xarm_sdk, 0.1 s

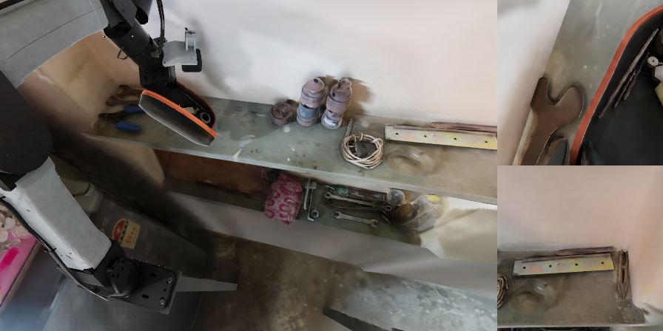R 274 -353 307, 84 1 -55, 0 -100 -1, 98. L 437 330 121, 27 -2 -96, -90 -37 -24, 8. Camera 54 -3 554, 41 20 -89, 23 -97 -11
right.set_servo_cartesian([273.7, -352.8, 306.6, -178.5, -56.9, -1.3])
right.set_gripper_position(850)
left.set_servo_cartesian([437.5, 329.8, 120.6, -166.0, -6.6, -69.3])
left.set_gripper_position(73)

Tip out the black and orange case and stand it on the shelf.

left.set_servo_cartesian([439.9, 322.3, 130.2, -165.4, -7.3, -70.7])
left.set_gripper_position(0)
